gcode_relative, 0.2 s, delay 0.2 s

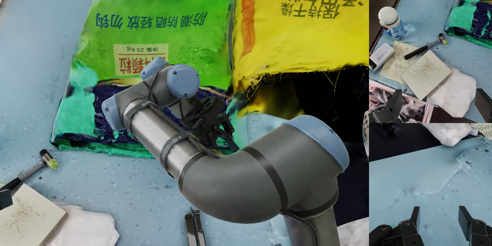R 501 -276 107, -60 -50 -62, -66 75 4, 49. L 378 267 435, 50 0 -86, -2 -100 -1, 87. Camera -9 -7 1196, 50 -14 -85, -27 -96 0

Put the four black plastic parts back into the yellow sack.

T1 G91 G1 X-19.4 Y35.4 Z-12.1 A-0.3 B-1.4 C-14.5 S49.7
